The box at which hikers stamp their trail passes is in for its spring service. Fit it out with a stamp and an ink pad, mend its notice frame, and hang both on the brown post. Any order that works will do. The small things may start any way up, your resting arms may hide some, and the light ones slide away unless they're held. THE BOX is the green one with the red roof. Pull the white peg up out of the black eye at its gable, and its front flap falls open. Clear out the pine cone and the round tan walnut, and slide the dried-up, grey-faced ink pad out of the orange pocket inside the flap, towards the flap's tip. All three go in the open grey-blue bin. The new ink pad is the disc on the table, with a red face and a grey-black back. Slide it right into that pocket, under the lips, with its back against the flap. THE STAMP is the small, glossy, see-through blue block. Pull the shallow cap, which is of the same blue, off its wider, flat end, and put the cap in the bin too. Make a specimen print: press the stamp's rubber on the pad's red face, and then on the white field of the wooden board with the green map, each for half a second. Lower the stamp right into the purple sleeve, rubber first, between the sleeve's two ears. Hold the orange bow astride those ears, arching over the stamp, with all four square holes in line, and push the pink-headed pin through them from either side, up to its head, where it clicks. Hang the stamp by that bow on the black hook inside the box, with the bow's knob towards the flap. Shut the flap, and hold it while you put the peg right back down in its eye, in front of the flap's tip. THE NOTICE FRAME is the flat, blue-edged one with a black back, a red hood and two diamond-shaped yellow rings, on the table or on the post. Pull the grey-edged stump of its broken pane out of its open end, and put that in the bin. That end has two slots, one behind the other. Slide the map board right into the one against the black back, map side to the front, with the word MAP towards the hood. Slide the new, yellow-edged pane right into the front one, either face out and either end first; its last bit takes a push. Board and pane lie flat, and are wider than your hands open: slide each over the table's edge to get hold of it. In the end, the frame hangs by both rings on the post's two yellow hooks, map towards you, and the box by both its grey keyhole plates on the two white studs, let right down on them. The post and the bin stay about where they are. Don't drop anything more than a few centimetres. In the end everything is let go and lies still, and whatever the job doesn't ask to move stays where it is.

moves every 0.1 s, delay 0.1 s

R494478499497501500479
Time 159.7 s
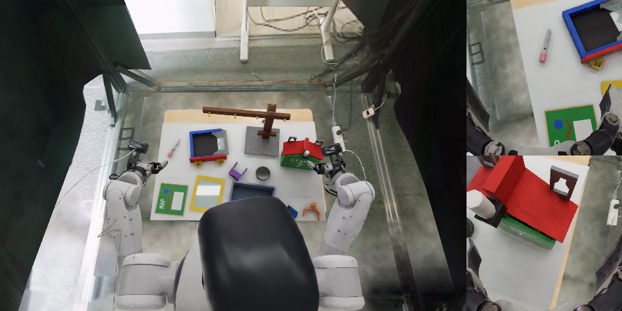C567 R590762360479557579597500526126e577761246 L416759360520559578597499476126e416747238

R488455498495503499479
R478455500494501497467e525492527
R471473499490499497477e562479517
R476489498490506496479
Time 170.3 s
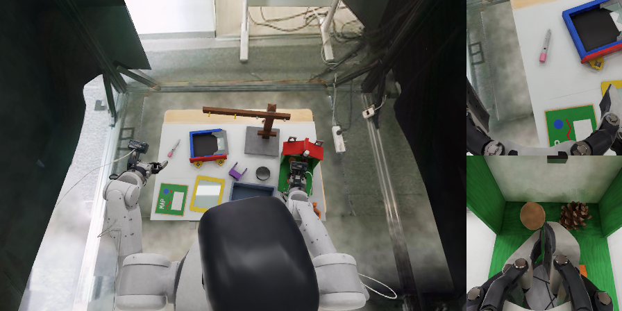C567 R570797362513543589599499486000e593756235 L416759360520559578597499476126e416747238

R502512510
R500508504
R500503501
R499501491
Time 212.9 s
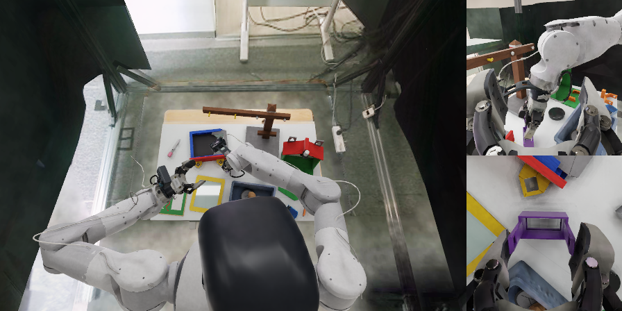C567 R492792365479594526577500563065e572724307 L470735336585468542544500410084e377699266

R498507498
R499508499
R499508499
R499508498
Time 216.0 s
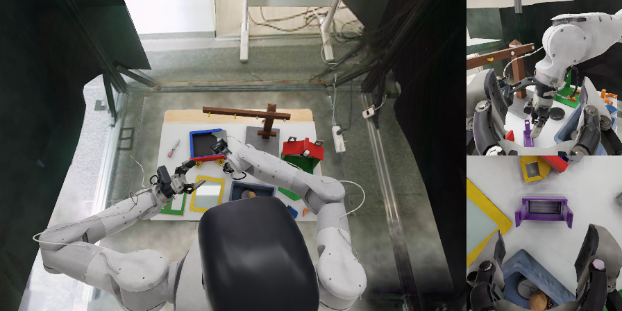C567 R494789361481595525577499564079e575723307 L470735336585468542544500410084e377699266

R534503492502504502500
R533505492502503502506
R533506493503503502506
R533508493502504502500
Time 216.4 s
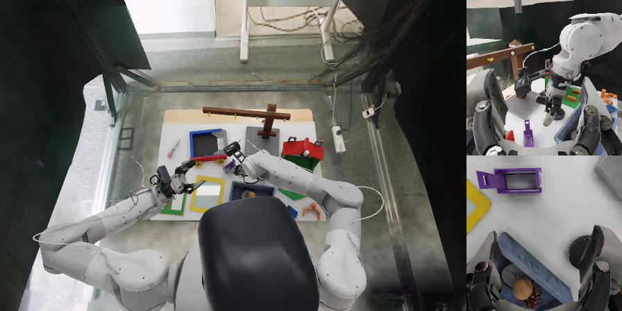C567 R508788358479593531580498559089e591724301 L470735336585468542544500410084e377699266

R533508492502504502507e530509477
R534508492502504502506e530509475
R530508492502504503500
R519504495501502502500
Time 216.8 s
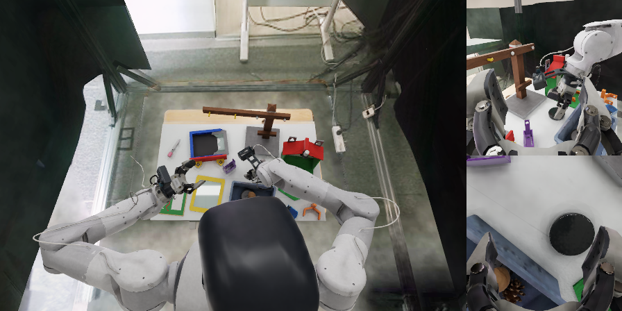C567 R522792355479591535584499555096e602726293 L470735336585468542544500410084e377699266

R516503496501501501506
R516502497502502501506
R517504497
R513503498501502501500
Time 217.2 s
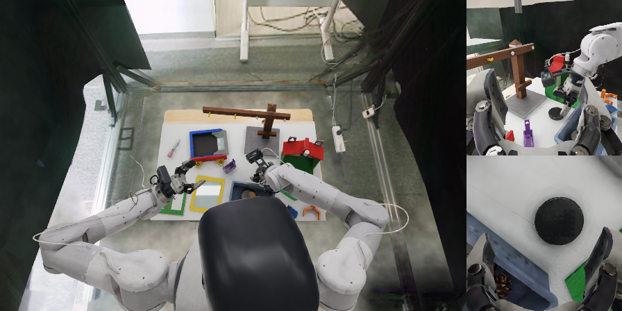C567 R529794353478590537585499553101e608726287 L470735336585468542544500410084e377699266

R510501498
R509501497
R507501499
R507501500500501501500
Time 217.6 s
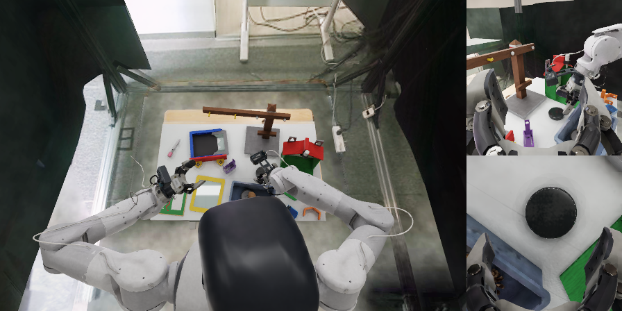C567 R533795352478590538586499552101e611726284 L470735336585468542544500410084e377699266

R508501499
R508500499501501500500
R504500499
hold
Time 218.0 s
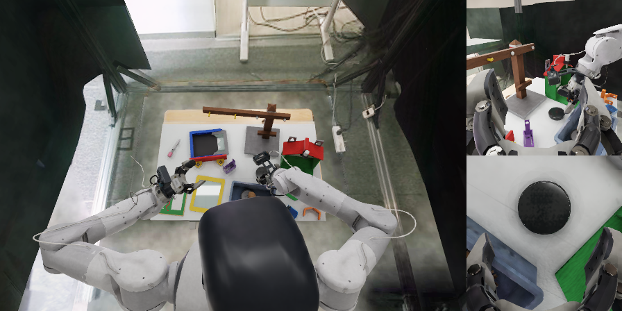C567 R535796352478589539586499551101e613726283 L470735336585468542544500410084e377699266

hold
hold
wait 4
R498508504500500500485
R495515507500500500485
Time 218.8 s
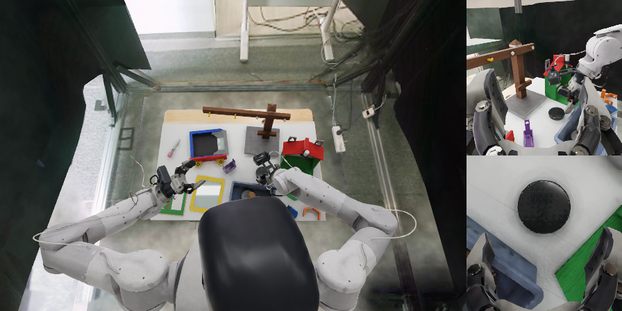C567 R535796352478589540586499551099e613726283 L470735336585468542544500410084e377699266

R494517507499500500491
R495514505
R497510504
R497508502
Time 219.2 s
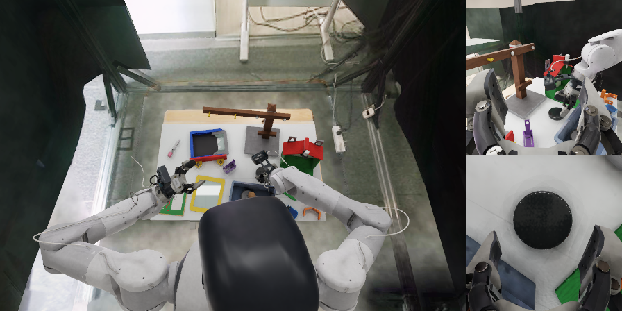C567 R534801355478589540586499550088e610728284 L470735336585468542544500410084e377699266

R497508502
R497508502
R498507502
R498507503
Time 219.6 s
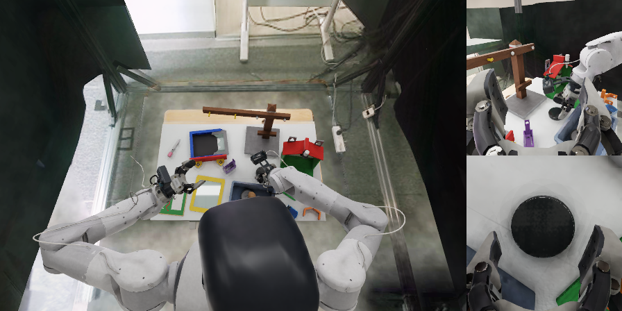C567 R533804356478589539586499550088e608729285 L470735336585468542544500410084e377699266

R497507503
R498505501
R499502500500500500460
R499501499500500500460
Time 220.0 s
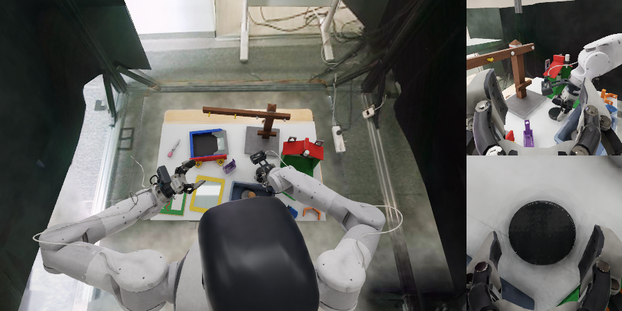C567 R532806357478589539586499550081e607730285 L470735336585468542544500410084e377699266

R499501499500500500460
R499501499500500500460
R499501499500500500460
R499501499500500500460
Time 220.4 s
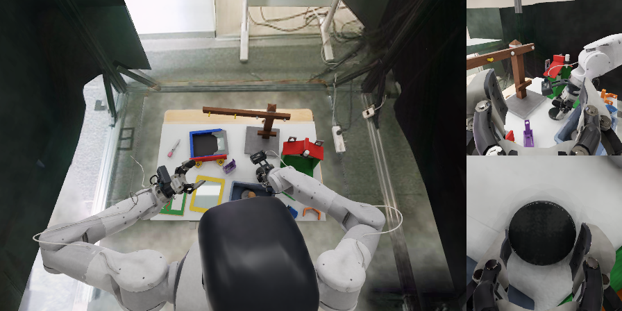C567 R532806357478589540587499550066e607730285 L470735336585468542544500410084e377699266

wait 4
R499486499499499501490 L504501500
R498471498498499502490 L509502500
R499460503500500503490 L511504500
R500472504 L507502499
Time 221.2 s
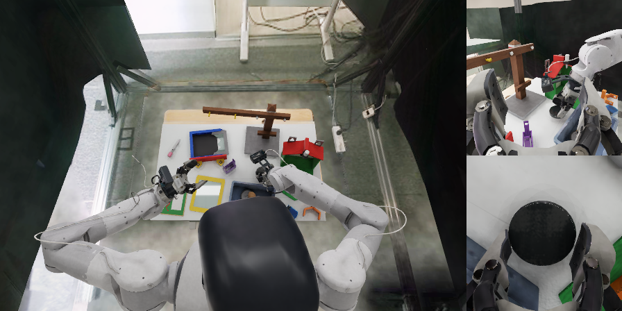C567 R532802355477590537586501551066e608729285 L471735336585468542544500410084e378700266

R498477500496501508490 L509503499
R495475495491501514490 L514505500
R497472498492501515490 L517505500
R496475496492501516490 L517506500
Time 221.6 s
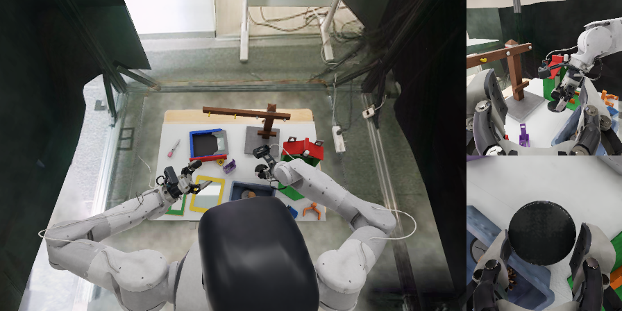C567 R530791354466588532585515550066e612726284 L476736336585468542544500410084e379702268

R496476496492501516490e507503489 L517506499
R497475497492501516490e506504490 L516506499
R497476496491501516490 L516506500
R498477497491502515490 L516506500
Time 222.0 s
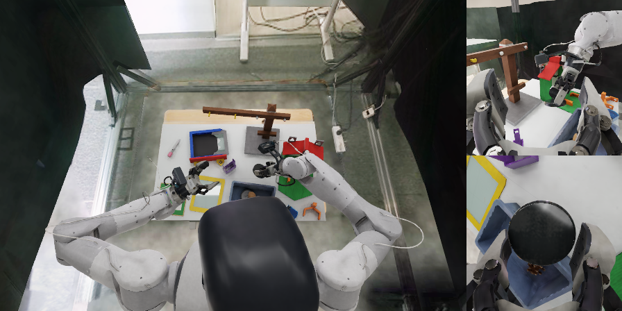C567 R527781351445581521578542546066e615726280 L483738336585468542544500410084e381705271

R498477497491502515490 L516506499
R498476496491501516490 L516507499
R498477496491501516490 L516507500
R497477496491501515490 L516507500e507512501
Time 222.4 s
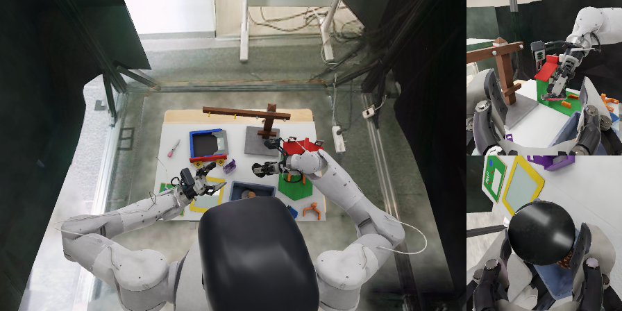C567 R525770349425565511564568537066e617726277 L490740336585468542544500410084e384709274

R497477496491501515490 L516506500e507513501
R497477496491501516490 L516505501
R497478496491501516490 L516505501
R497478496491501515490 L516505500
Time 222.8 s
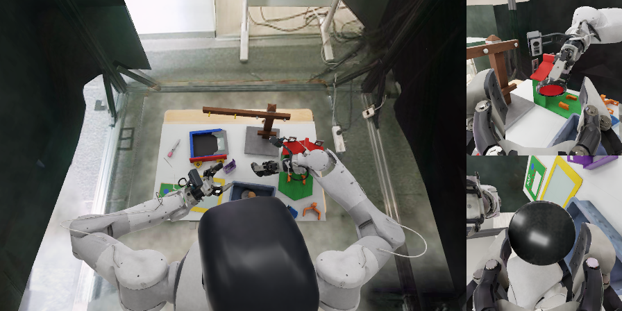C567 R523760346411546504545585526066e617728275 L497742336585468542544500410084e388714275

R496477495491500516490 L516505500
R495476495491500516490e494513493 L516505500
R498487498495501509490e495510495 L510504500
R498487498496501508490 L508504500
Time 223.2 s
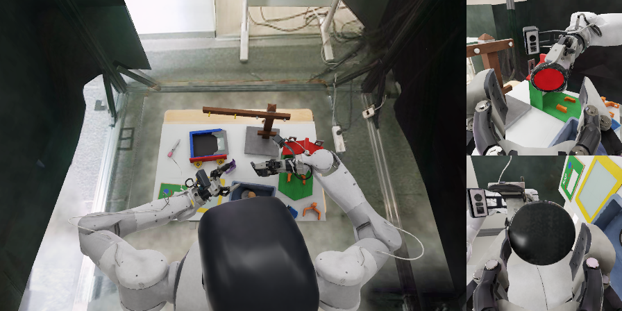C567 R521752344403526500526595515066e615731273 L503744336585468542544500410084e391718278

R497484497495500510490 L509505500
R497485497495500510490 L510504499
R499492499497500506490 L506503499
R499493499498500505490 L505503499
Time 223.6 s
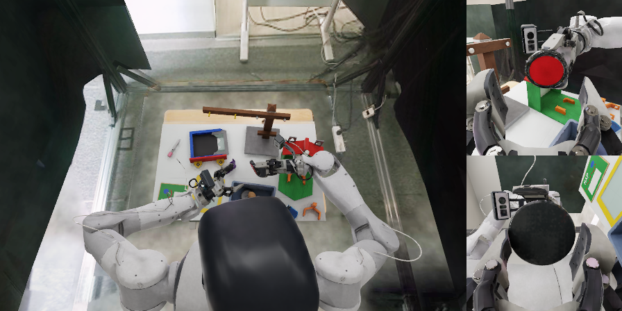C567 R520747343401514499514599508066e615733272 L506745336585468542544500410084e393719279

R499490499497501506490 L505503500
R499491498497500505490 L506503499
R499492499498500504490 L505503499
R498491499498500505490 L505504499
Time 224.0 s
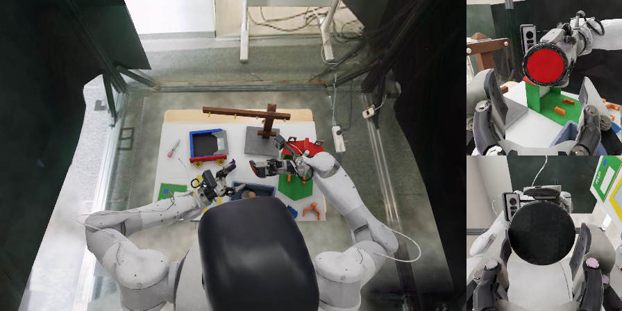C567 R520744342400507499507600504066e614734271 L508745336585468542544500410084e394720279

R499491499498500505490 L505504500
R499493499498500504490 L504503499
R500495500 L502502499
R500497500 L501502499
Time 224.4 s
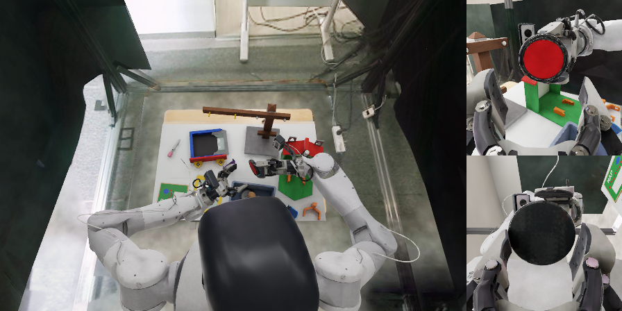C567 R519742341400501499501600501066e614735270 L510746336585468542544500410084e395721280

R500497500 L501502499
R500498500 L500502499
R500498501
R501498501
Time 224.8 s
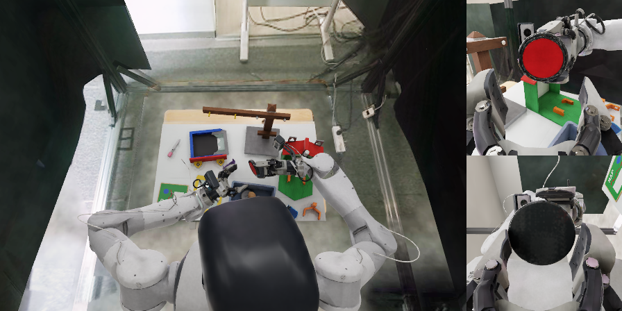C567 R519742341400501499501600501066e614735270 L510746335585468542544500410084e396721280

R501498501
R501498501
R501498501
R501498501
R500498501
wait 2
L509498505500500499500
L515497508500501498500
L517494509501501497500
L513495509
L509495506500500498500
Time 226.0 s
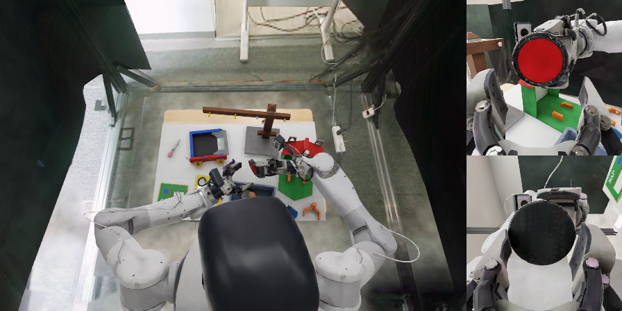C567 R519742341400500499500600501066e614735270 L515746337585467541543499410084e399723282

L507495506
L507495505
L507495505
L507495505
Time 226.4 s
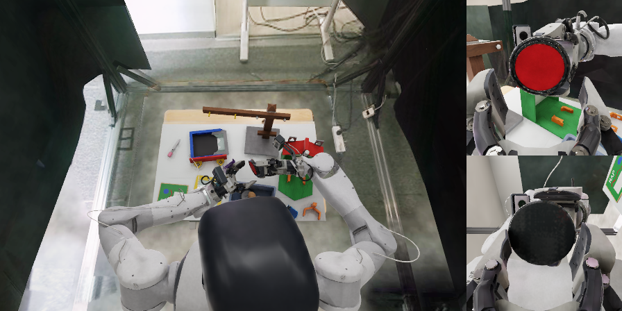C567 R519742341400500499500600501066e614735270 L518745339584466541543498410084e402724284

L506495505
L506495505
L504496503
L502496502501500499460
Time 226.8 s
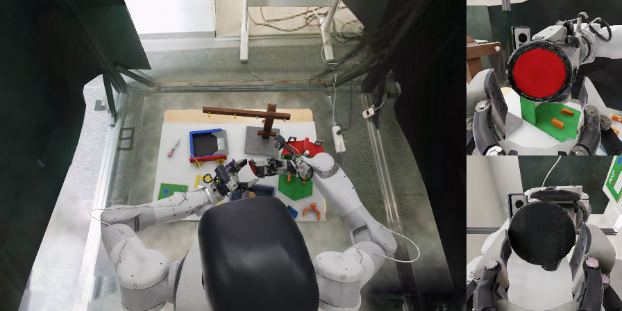C567 R519742341400500499500600501066e614735270 L520744340584466541543498410084e403725285

L501497502501500499460
L501497501500500499460
L502497500500501499460
L502497500500501499460
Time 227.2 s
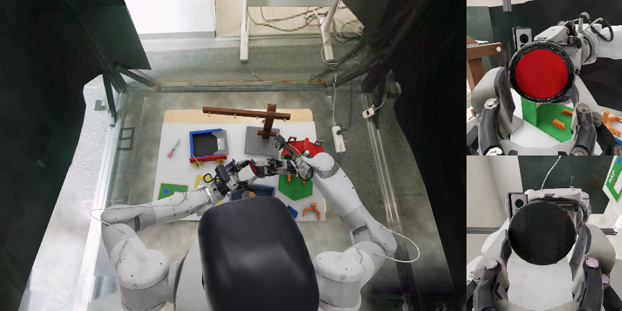C567 R519742341400500499500600501066e614735270 L520744341584466542544498410065e403725285

L502497500500501499460
L502497500
L502497500
L502497499
L502497499
L502497499
L502497499
L502497499
L502497500
R503500501 L501497500
R505500502 L501497499
R507501503 L501498499
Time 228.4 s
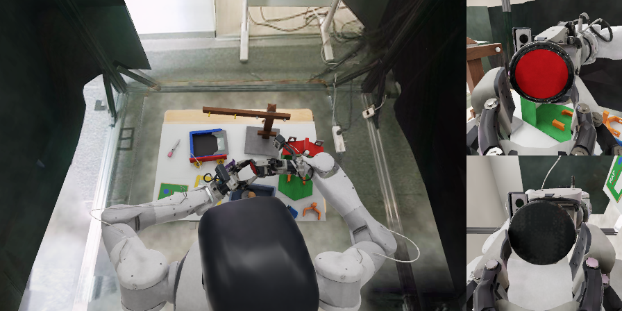C567 R519741342400500498500600501066e614735270 L520744341584465541543498410065e404725285

R506501504
R505502505
R505502505
R504502505
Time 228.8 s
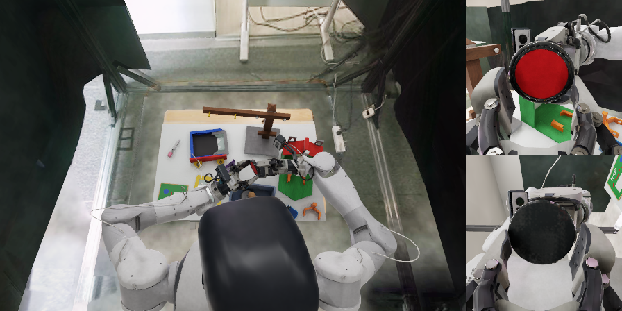C567 R520741341400500497500600501066e614735271 L521744340584465541543498410065e404725285

R504502505
R504502505
R504502505
R504502505
R504502505
R504502505500502500520
R504502505500502500520
R504502503500501499516
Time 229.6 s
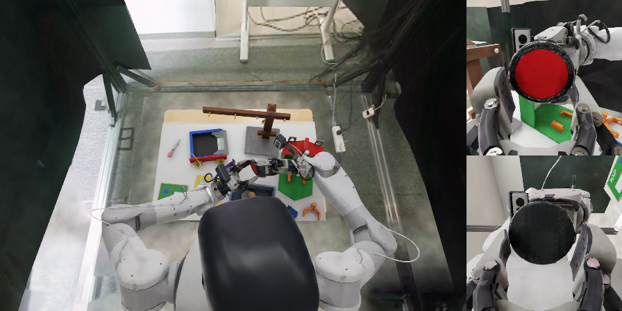C567 R520741342400499498499600502075e614735271 L521744340584465541543498410065e404725285

R502502500
R502501500
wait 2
R516503499500499498500
R531504498501499497500
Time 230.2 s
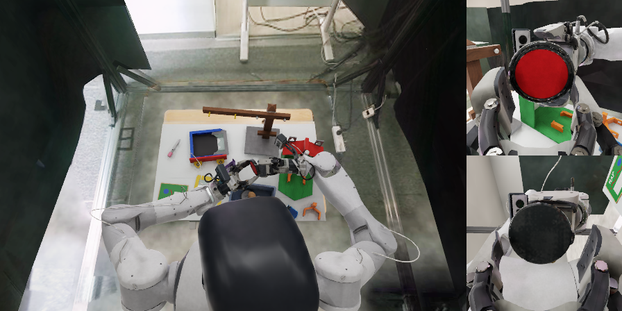C567 R522741342400500498500600502084e614735270 L520743340584465541543498410065e404725285

R538504501501500497500
R523504501
R517511496503496493500 L501511509498501508490
R518517489506492487500 L501522517495502515490
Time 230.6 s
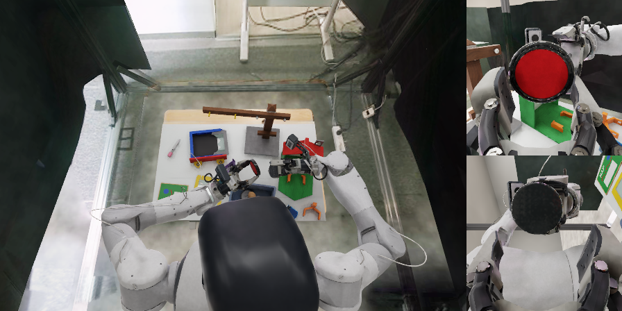C567 R533743341400505496505600504084e618731269 L521745341585467541542498409065e404724286

R521518490507492484500 L500524521495503518490
R519518489507491485500 L501524520495503518490
R517517488506491485500 L500523520494503517490
R517518488506492485500e509482504 L500524520494503517490
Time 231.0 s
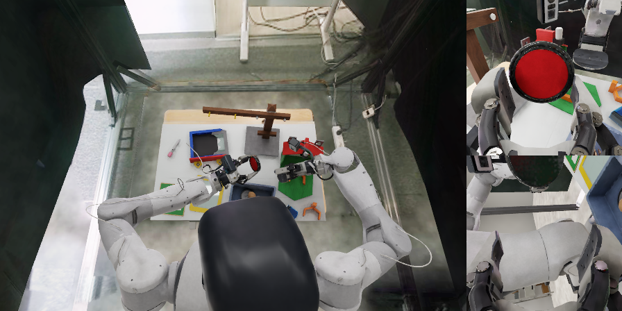C567 R540751336405528485526596515084e621726270 L521755349592493539539501408065e403719290

R517517488507491485500e509481503 L501524520495503518490
R518519487507490484500 L503523519495504518490
R517517487507491485500 L504522517495504517490e511494513
R517517487506491485500 L504522516495503517490e513496512
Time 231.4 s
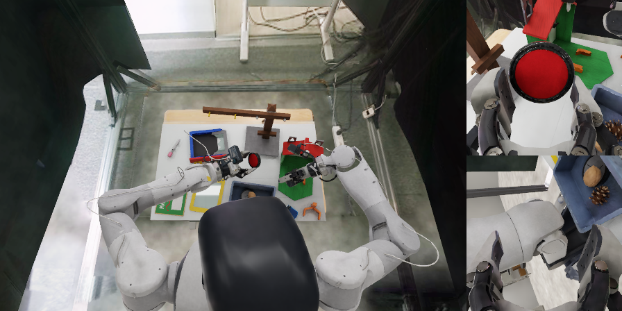C567 R547758331417550477544585528084e623721271 L521767356592521534534503406065e405714296

R517517487506490485500 L505521513495503517490
R517517487507491485500e507484501 L506519512495503517490
R517518487507491485500e508482500 L508520508494504517490
R517518487506491485500 L509521506494504517490
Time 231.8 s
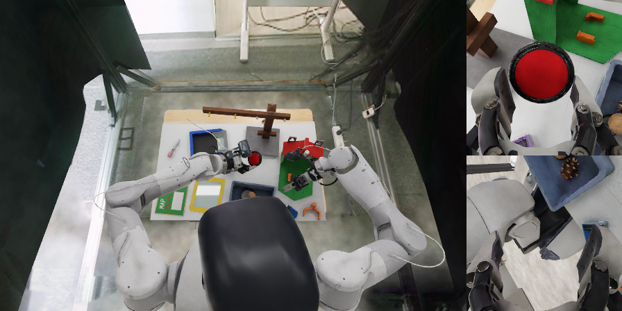C567 R553765326434570473557570542084e625716271 L522777361584547527529504404065e412712301

R513517488506490485500 L509521505495504518490
R512518488506490485500 L509521503495504518490
R508518488506491486500 L510520501495503517490
R506518488506491485500e501491505 L510520500494503517490e535500511
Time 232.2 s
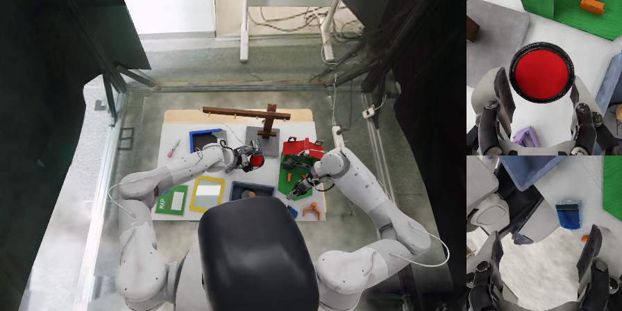C567 R559773321456585473565552556084e626713271 L524786363570569519523503403065e424709307

R503518489506490485500e499491509 L511520499494504518490
R502518491507490485500 L512519500495503517490
R496519491506490486500 L512520500495503517490
R492519490506490485500 L510522499494503518490
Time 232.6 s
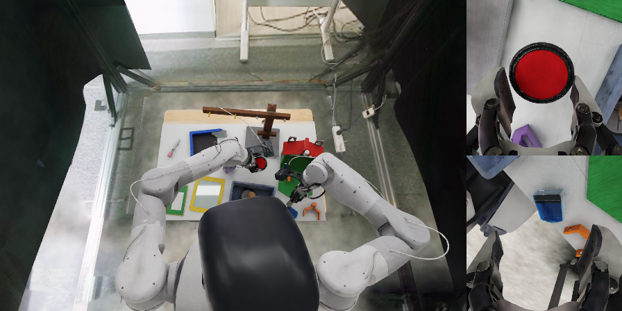C567 R560781318480595477566530569084e625712274 L527795362550586509518500402065e440709310

R491516492505492487500 L507522499496502513490
R492512493503493491500e491494518 L504520499499501507490
R495510496502494493500e493490517 L499520498499501505490
R498508498503495494500 L502515496499501504490
